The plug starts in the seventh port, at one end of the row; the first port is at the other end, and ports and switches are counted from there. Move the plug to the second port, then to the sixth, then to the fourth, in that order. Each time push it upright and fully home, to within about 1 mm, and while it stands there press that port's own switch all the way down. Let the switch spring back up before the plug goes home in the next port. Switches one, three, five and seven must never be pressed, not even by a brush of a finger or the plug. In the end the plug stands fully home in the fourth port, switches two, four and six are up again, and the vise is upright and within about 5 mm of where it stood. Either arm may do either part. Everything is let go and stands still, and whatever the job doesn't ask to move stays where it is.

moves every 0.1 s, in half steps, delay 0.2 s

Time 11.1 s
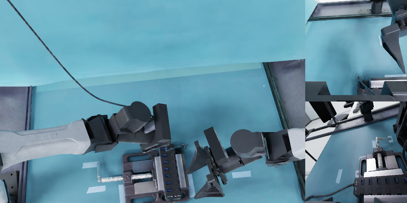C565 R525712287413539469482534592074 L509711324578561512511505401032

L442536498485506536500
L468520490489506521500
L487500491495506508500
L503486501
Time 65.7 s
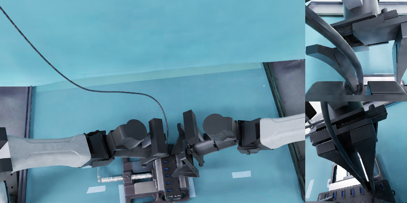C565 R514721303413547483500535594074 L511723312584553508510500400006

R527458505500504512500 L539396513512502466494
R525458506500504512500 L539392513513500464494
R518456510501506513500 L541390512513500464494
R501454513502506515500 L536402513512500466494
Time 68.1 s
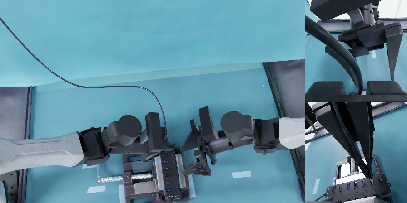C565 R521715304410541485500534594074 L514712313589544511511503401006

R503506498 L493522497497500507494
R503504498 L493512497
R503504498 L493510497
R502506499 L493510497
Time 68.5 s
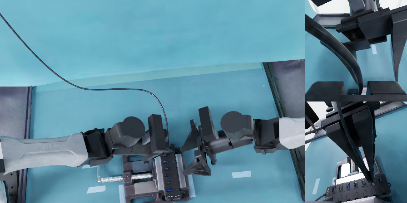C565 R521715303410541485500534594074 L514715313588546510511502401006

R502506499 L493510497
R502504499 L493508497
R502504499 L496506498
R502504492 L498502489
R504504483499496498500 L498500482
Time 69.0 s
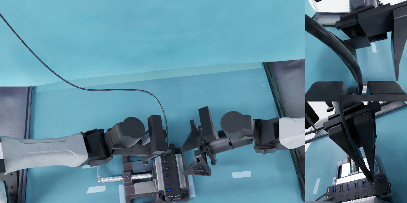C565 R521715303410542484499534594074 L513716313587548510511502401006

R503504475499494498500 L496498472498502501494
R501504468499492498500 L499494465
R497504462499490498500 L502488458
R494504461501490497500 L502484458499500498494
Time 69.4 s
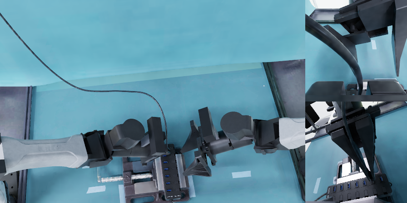C565 R521715302411542483498534594074 L512719311586550510510501401006

R490504466501490497500 L501482464
R490502469500492500500 L498480471
R491502478500494500500 L496480479
R493502481 L497482483
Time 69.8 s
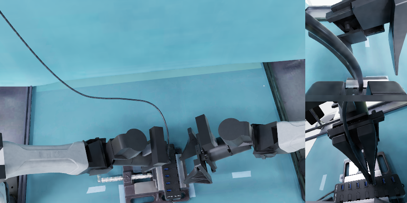C565 R520716297412543478493535594074 L512720305586551508509501400006

R493498488 L500482488
R492494491 L499482491
R494494494 L500482493
R494496494 L500482493
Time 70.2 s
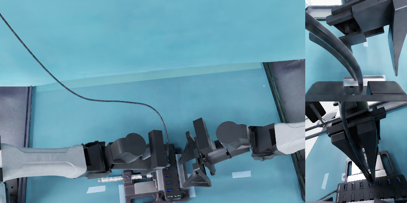C565 R520716295413543477492535593074 L512720304586551509510501400006

R496498493 L500482493
R496498493 L500482493
R495498496 L501482494
R494496499 L502482496
R497496502 L503482498
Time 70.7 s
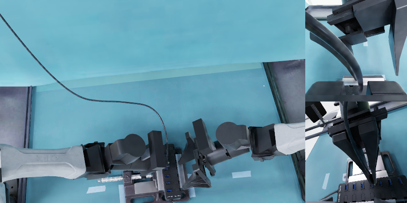C565 R519716294413543476491535593074 L511720303586551509510501401006

R497496502 L503488501
L503494501
hold
hold
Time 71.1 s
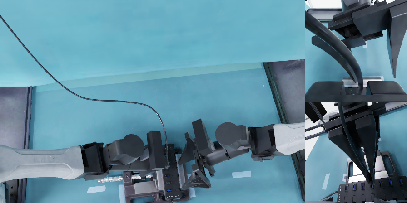C565 R519716294413543476492535593074 L511718303586550509510501401006

hold
hold
hold
hold
R499500498 L503504498498502501494
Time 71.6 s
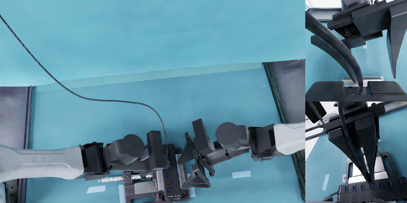C565 R519716294413543477492534593074 L511718303586550509510501401006

L504510495
L502512496499502503494
R498502497499498498500 L502514496
R495504496 L504516495
R494506494 L504518495
R496508493501498497500 L504518495499502506494
R497506495 L504520495
R495506496501498497500 L502522496
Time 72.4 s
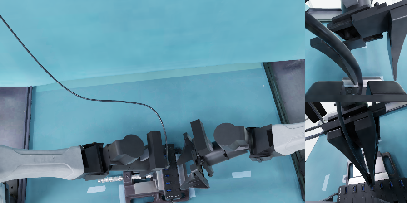C565 R518717294413543476492535593074 L511718303586550509510501400006

R497504499 L504522495
R499506498 L504522495
R502506499 L502522496
R502506499 L503522498
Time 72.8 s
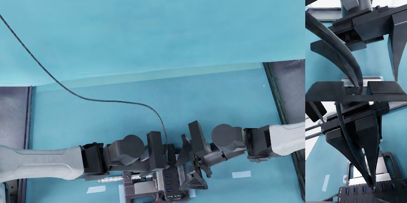C565 R517717293413544476491535593074 L511718302586550509510501400006

R502504499 L503522498
R502504499 L503518498
L503506498
L500506500
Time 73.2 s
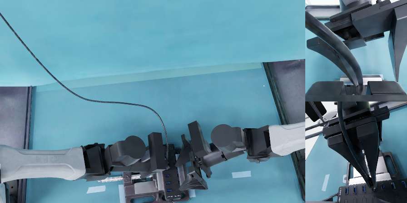C565 R517717293414544475491535593074 L512720302586551508509500400006

L499504503
hold
hold
hold
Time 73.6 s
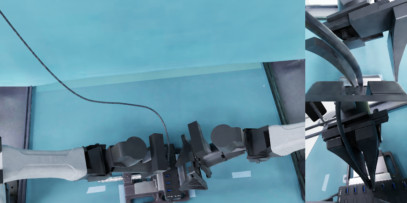C565 R517718293414544475491535593074 L512721301585551508509500400006

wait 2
L494518499499500506494
R500502500 L488538496497500511494
R497502499 L482546494496500517494
R497502499 L475554494496500519494
R497500499 L469562496495500522494
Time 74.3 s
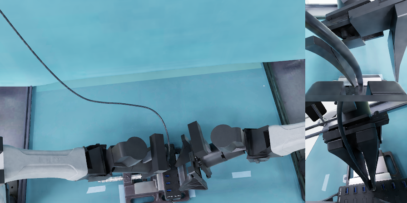C565 R517718293414544475491535593074 L512721301585552508509500400006

R497502499 L462570493494498525494
L456580490493498530494
L449590487492500533494
L440600488491500539494
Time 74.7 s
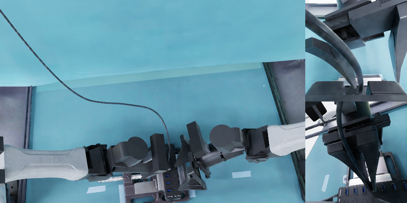C565 R516718293414544475491535593074 L512721301585552507509500400006

R500502500 L432610486492500543494
R498504501499500498500 L424618484489498547494
R498506501 L416620482489498550494
R497508499 L406630481487498555494
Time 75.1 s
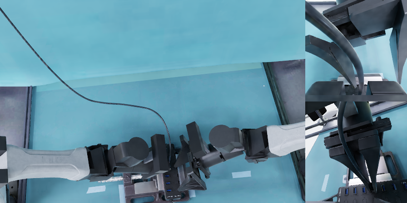C565 R516718293414545475491535593074 L512723301584553507509500400006

R498508501501498497500 L397640479488498560494
R500512500500500496500 L397640479488498560494
R500514500 L399638478487498558494
R504518500499500494500 L429596488490498541494
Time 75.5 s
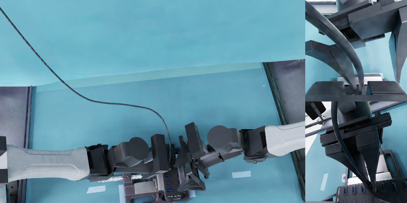C565 R516720293415546475492535593074 L512723301584553507509500400006

R509522499499500491500 L458556493494500525494
R509518499500500493500 L481526496497500511494
R512520500500500493500 L502498499500500500494
R512520500500500493500
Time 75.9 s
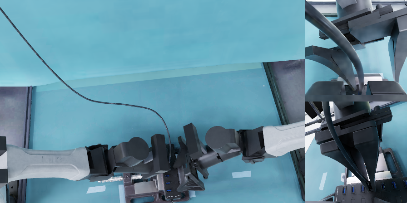C565 R516721293415547475492535593074 L512723301584553507509500400006

R512520500500500493500
R512520500500500493500
R512520500500500493500
R512518500500500493500
R512518500499500494500
R512518500499500494500
R512518500499500494500
R512516500499500494500
R511516498499500494500
R509516499499500494500
R509516499499500494500
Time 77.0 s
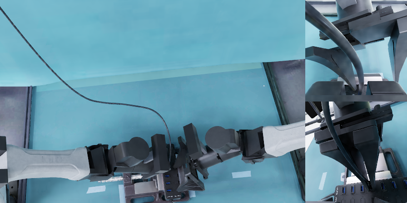C565 R516721293415547475492535593074 L512723301584553507509500400006

R509516499499500494500
R509516499499500494500
R509516499499500494500
R509516499499500494500
R509516499500500493500
R509516499500500493500
R507500500499500498500 L500494500501500497494
R503484501499500503500 L501490502501500494494
R512474500499500506500 L501488502501500494516
R520468502500500507500 L501488502501500494516
R531454504500500512500 L500484500503500493523
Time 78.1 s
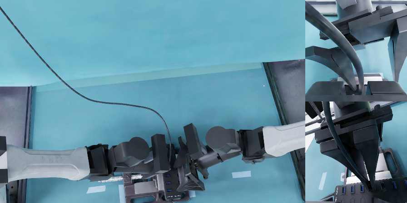C565 R516721293415547475492535593074 L512723301584553507509500400006

R535440504501502516500 L496478498503500493505
R541426505500502523500 L483468496504500491516
R539408506501502532500 L469454496503500489511
R537396510501504539500 L444432493504500483525
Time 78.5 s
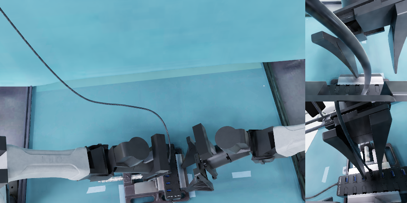C565 R525720292416547475492535593074 L512723302584554508510500400034

R535392511502504544500 L428412491505500478516
R532398513502504544500 L415404489506500472525
R531406511502504541500 L415406492508498471512
R518416510502504537500 L425422497507498474509
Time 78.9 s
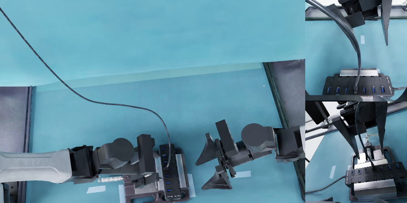C565 R534712293410536477489533594074 L502713300587548509510501401065

R511422507501502532500 L440436498506498475500
R500436507501502525500 L462460500504498483500
R494446506501502521500 L479480501503500489500
R492452505500502519500 L491492501501500494500
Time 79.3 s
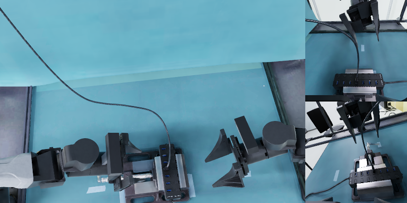C565 R538706294407528478487531594074 L491703299592537512512503401075

R492454505502502518500 L492496503
R490452504500502519500 L492494503
R489450505500502519500 L492494503
R489454505502502518500 L494492501
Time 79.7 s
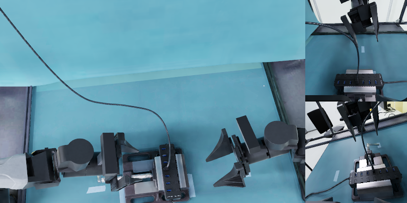C565 R538706294407528478487531594074 L491703299592537512512503401075

R489460505501500516500 L497488499501500494500
R490468504500500512500 L502488499501502494500
R492476503500500507500 L503492498
R494484499 L503498498
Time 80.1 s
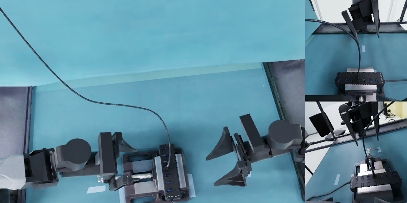C565 R538703295405523479486530594074 L490702299592536513513503401075

R496486498
R498490497
R499496498
hold
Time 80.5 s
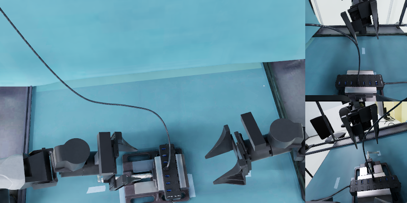C565 R537701295405521479485530594074 L490701299593535512512503401075

hold
hold
hold
hold
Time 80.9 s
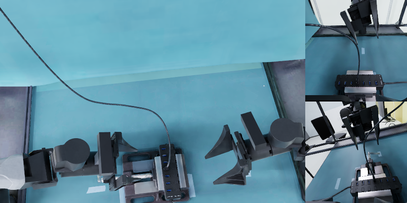C565 R537700294405521478485530594074 L490701299593535512512503401075

hold
hold
hold
hold
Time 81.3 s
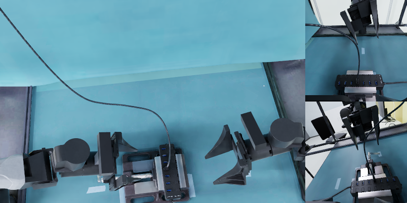C565 R537700294405521478485530594074 L490701299593535512512503401075

hold
hold
hold
hold
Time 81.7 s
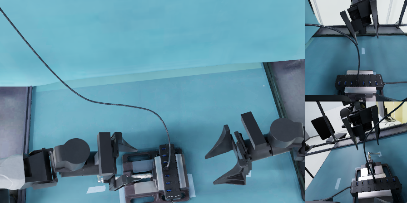C565 R537700294405521478485530594074 L490701299593535512512503401075

done
